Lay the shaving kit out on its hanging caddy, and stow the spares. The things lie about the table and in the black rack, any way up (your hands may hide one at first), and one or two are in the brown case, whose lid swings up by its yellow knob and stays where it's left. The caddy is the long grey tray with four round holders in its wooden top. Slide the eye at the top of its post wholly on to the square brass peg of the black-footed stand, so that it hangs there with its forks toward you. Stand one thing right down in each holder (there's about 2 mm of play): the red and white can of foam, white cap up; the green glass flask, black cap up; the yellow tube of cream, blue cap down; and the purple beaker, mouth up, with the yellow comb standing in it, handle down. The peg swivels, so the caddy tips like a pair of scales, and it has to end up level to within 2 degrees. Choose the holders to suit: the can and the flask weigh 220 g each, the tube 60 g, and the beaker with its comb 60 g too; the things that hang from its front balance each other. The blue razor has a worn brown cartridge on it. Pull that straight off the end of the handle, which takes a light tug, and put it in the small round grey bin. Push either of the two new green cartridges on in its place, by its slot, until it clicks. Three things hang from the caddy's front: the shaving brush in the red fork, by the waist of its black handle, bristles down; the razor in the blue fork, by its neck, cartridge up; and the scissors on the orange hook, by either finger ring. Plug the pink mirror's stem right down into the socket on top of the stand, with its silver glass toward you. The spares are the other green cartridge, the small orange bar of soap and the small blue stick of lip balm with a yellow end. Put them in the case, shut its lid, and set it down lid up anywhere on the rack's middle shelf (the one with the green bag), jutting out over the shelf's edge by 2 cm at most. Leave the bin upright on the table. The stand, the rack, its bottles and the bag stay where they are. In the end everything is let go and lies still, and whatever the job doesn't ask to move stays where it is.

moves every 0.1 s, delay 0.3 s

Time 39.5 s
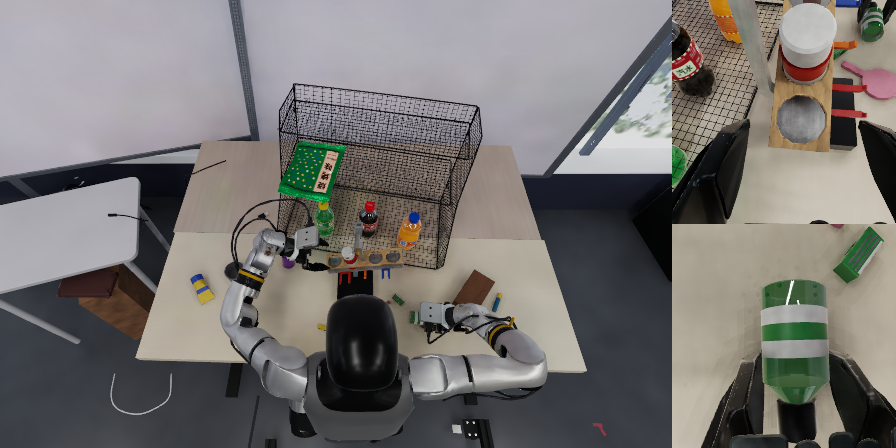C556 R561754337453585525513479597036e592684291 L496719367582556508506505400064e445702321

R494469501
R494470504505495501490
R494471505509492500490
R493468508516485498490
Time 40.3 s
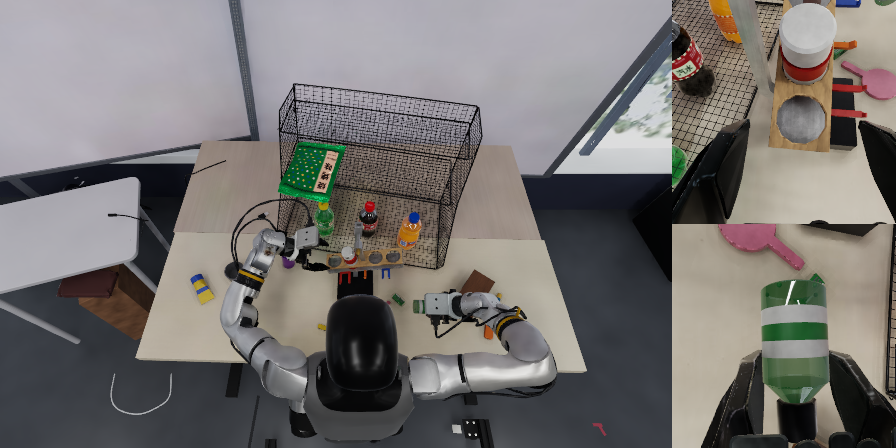C556 R560736339452583530501466594036e588671289 L496719367582556508506505400064e445702321

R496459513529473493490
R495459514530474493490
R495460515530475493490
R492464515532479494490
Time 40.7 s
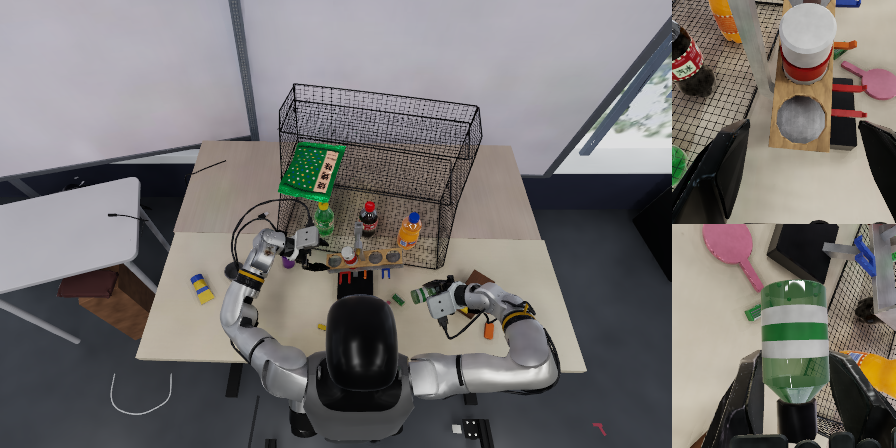C556 R558722344446574539470439573036e586668287 L496719367582556508506505400064e445702321

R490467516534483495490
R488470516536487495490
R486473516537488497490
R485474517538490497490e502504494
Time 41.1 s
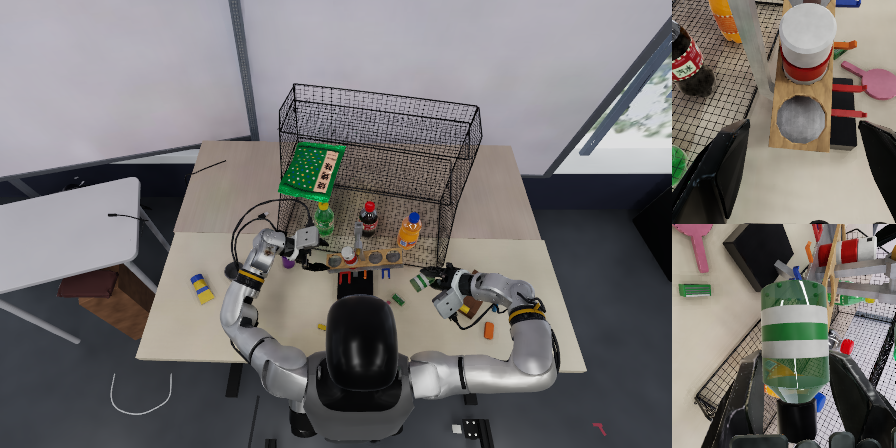C556 R554706349437559550447420528036e587669286 L496719367582556508506505400064e445702321

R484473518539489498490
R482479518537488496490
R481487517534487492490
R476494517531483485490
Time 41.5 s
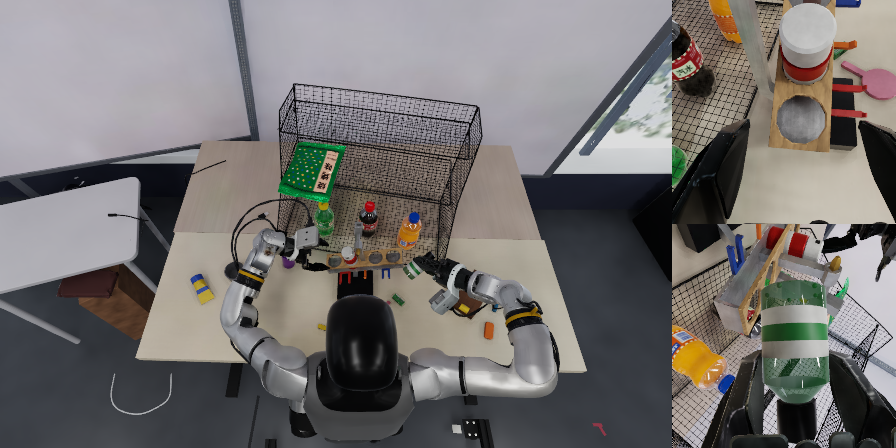C556 R548697354430539560444418488036e587669285 L496719367582556508506505400064e445702321

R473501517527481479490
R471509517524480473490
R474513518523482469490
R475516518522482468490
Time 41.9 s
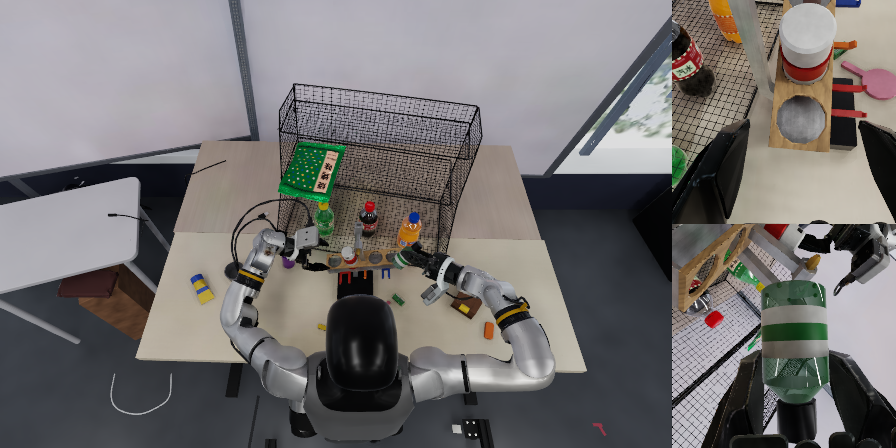C556 R540696358422525557443435450036e589674290 L496719367582556508506505400064e445702321

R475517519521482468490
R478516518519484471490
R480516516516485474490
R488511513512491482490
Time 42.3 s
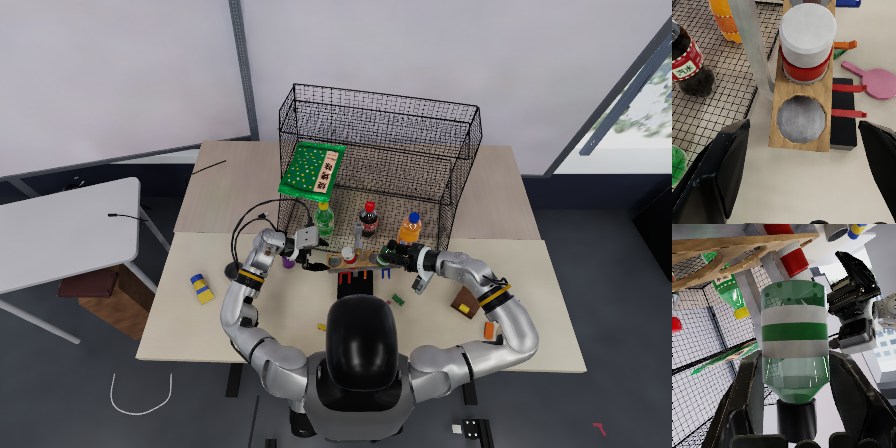C556 R529702362419541543444470423036e589682304 L496719367582556508506505400064e445702321

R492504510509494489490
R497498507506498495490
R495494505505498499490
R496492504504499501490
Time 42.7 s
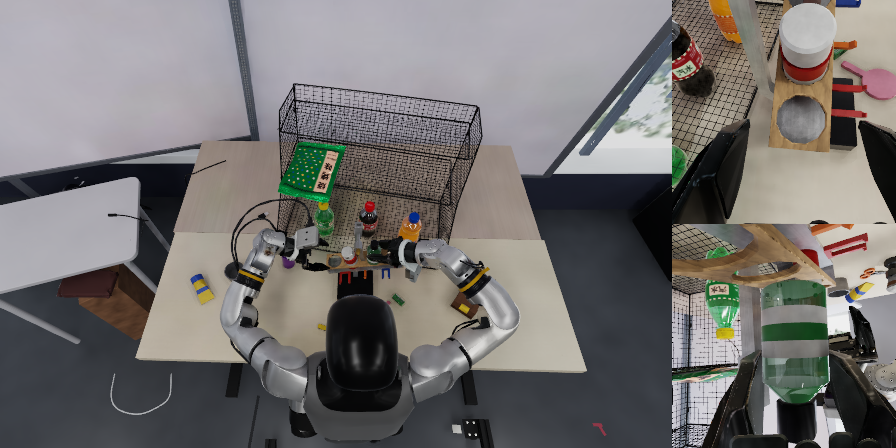C556 R522708366426556537454497412036e584684314 L496719367582556508506505400064e445702321

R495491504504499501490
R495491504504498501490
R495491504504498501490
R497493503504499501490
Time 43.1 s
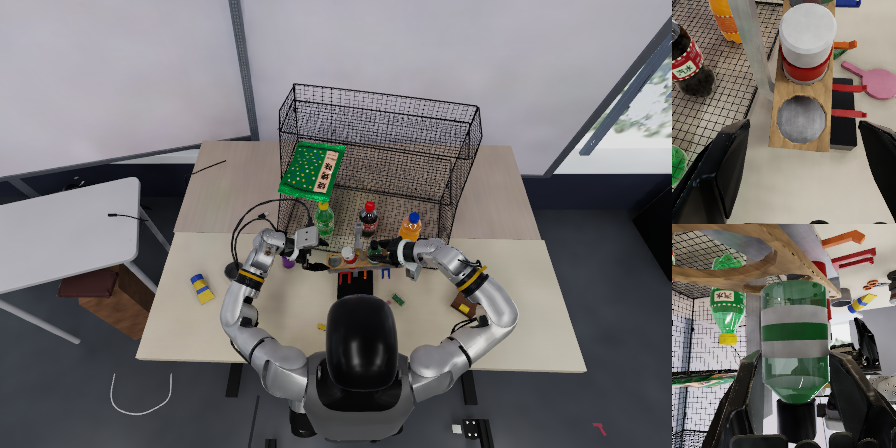C556 R523709366428559537454499411036e584684315 L496719367582556508506505400064e445702321

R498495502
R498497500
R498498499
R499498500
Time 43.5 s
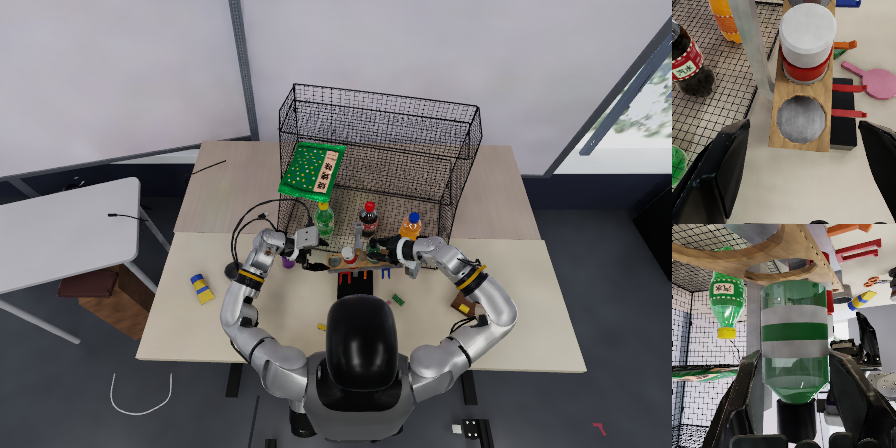C556 R522708367427557537455501411036e583684315 L496719367582556508506505400064e445702321

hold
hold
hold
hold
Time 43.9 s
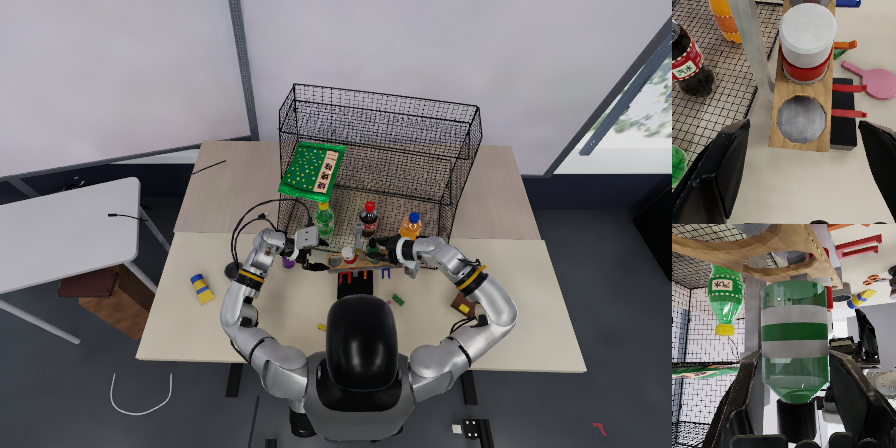C556 R521707367426556538456502410036e583684315 L496719367582556508506505400064e445702321

R500501500
R500502501501500501490
R501504502502500501490
R501506502503500501490
R503506502
R504506501e503495495
R505506501e502493495
R504508499
